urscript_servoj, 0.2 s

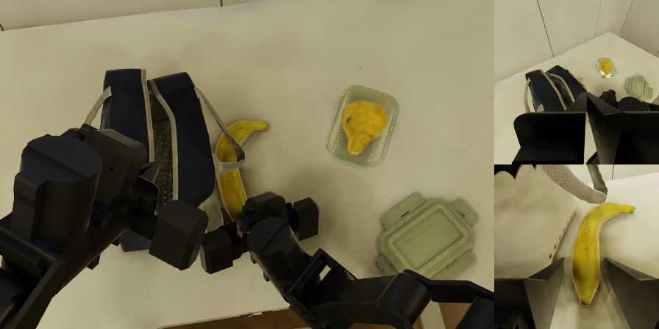R joints 42 115 43 42 18 23, 381 -36 27, 81 33 -48, 27 -94 -19, 48. L joints -38 81 86 -43 -2 -1, 324 65 329, 65 -46 -60, -58 -81 0, 0. Camera 50 1 923, 41 -6 -91, -14 -99 0
servoj([0.7332, 2.0131, 0.7529, 0.7330, 0.3088, 0.3929]) # right
rq_move(112) # right
servoj([-0.6561, 1.4074, 1.5082, -0.7457, -0.0336, -0.0198]) # left
rq_move(255) # left

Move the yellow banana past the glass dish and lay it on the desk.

servoj([0.7217, 2.0722, 0.7980, 0.7500, 0.3000, 0.3831]) # right
rq_move(115) # right
